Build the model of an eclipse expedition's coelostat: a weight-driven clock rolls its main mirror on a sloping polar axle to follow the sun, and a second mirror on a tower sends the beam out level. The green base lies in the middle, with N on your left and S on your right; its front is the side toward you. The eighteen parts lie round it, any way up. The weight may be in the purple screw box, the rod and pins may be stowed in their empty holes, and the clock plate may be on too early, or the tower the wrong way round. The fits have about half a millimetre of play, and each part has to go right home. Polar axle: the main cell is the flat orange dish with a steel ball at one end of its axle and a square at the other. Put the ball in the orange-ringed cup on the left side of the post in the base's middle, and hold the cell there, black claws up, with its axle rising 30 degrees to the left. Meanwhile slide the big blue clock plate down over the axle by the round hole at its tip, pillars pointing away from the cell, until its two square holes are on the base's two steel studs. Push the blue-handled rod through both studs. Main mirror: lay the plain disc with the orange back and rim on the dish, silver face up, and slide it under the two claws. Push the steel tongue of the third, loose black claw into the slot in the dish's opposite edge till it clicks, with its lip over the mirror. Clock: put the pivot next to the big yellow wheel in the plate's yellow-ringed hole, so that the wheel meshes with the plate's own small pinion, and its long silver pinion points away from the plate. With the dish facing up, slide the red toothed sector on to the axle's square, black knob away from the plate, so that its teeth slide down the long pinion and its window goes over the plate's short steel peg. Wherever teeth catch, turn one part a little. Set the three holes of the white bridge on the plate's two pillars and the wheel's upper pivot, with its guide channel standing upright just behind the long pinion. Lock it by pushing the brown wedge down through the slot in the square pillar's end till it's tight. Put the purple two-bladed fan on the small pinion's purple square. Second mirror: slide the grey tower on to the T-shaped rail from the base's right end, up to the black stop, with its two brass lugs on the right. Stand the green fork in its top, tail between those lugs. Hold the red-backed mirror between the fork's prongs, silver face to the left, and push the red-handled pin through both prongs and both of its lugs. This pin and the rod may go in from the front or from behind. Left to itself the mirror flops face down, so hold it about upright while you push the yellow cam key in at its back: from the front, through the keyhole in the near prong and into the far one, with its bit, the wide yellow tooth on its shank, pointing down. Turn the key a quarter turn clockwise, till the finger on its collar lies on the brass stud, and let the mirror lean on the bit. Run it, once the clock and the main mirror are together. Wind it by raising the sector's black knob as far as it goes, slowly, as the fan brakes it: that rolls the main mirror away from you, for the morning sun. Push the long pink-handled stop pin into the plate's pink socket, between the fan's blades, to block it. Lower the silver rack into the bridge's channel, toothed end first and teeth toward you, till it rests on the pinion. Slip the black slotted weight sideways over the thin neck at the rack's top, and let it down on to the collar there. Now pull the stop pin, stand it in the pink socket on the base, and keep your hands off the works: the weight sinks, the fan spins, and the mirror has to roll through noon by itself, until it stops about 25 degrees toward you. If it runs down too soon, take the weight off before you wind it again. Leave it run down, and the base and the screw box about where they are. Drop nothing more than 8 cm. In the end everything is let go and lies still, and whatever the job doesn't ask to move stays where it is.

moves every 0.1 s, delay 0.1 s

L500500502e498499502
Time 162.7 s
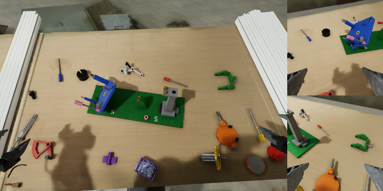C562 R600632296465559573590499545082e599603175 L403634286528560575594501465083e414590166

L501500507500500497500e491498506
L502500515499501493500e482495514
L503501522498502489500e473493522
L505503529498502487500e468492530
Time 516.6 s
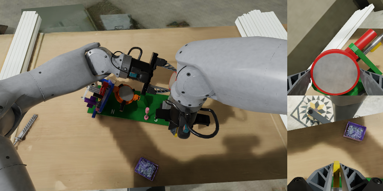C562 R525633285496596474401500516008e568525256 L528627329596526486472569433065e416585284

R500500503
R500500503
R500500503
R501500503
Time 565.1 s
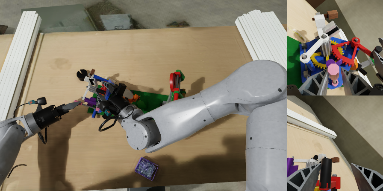C562 R459639332436516575549433556043e566586299 L437660326582519555543416466026e393623218

R502503490 L491498493
R502503491 L491499495
R505503490 L491499496
R508501487 L490497495
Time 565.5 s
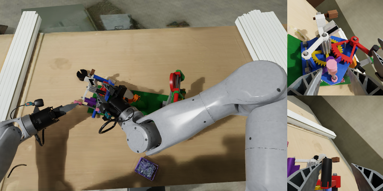C562 R460639330436515575550433556042e566587299 L435660323582519554542416466037e392621217

R507501488 L491498496
R508496487 L488492493500499500509
R510491484 L483485490501499500509
R512482482 L481482489501500501508
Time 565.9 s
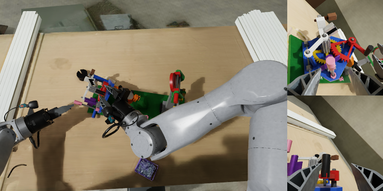C562 R463637327436515575550433555042e569586298 L431657321582519554542416466043e391618215

R513476482 L482482488
R507483488 L489489493
R502494494 L496497497
R500501496
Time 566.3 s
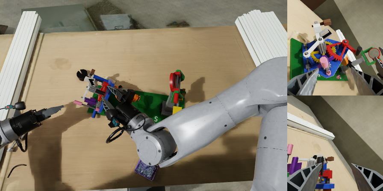C562 R467630322436515575549433556042e573581297 L425652317582519554543417465048e389613212

R499502496
R499502496
R499502496
R499502496
R499502497
R499502497
R499502497
R499502497
R499502497
R499502497
R499502497
R499501498
hold
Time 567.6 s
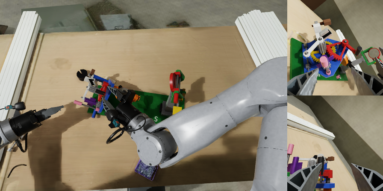C562 R467630321436516575549433556042e574581296 L425652317582519555543417465048e389613212

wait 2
R500498502e503499499
R502492508499500499500e510497496
R507482518498502499500e521495492
R513471527497503500500e531494488
R520462532495504500500e538493482
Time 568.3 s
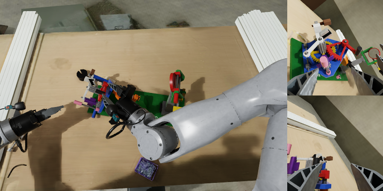C562 R468627325436520574547434559042e579580294 L425652317582519555543417465048e389613212

R528454534495505501500e543493477
R534446532495505502500e545494472
R541444528494504502500e546495467
R547440521494504503500e545497462
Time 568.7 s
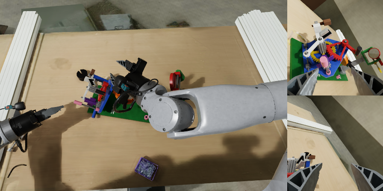C562 R478611335439528574549440563042e595578285 L425652317582519555543417465048e389613212

R550441514495504504500e541499460
R549444505495503504500e536501460
R546451498496502504500e530502462
R540458494497502504500e524503467
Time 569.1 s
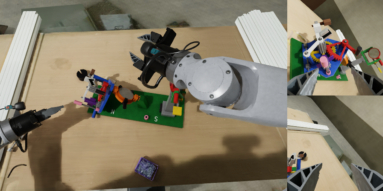C562 R495590338439533572552448568042e609577271 L425652317582519555543417465048e389613212

R531470493498502502500e517503474
R519481495e510502484
R509491498e504501493
R503497500
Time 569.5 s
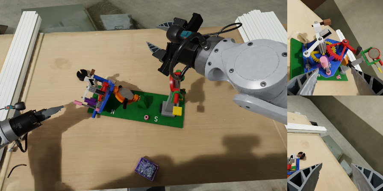C562 R505580335439534572554451569042e615578262 L425652317582519555543417465048e389613212

hold
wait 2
R504503501498500501500e502502497
R513513500493501503500e506506490
R526525500486502504500e512512479
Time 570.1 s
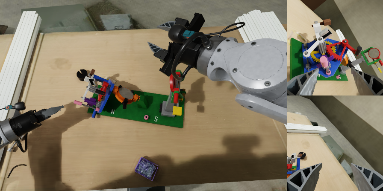C562 R507581335439536570555455571042e617580259 L425652317582519555543417465048e389613212

R537536498480503506500e516516468
R547541494476504509500e517519457
R554544487474505512500e517519446
R558542479473506515500e514516438
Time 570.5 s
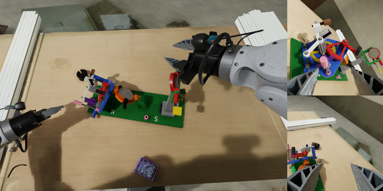C562 R520595331435548559558481579042e622584247 L425652317582519555543417465048e389613212

R559538472472506517500e508511432
R558528467474507519500e502505430
R555520465476509519500e495497430
R551512464479509519500e489492434
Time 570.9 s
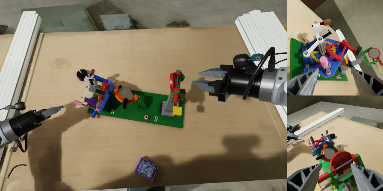C562 R540607318425549544561526575042e624588222 L425652317582519555543417465048e389613212

R546504465483509518500e485488440
R540498469487509515500e482485447
R533495474491508512500e482484458
R525494481494507509500e484487469
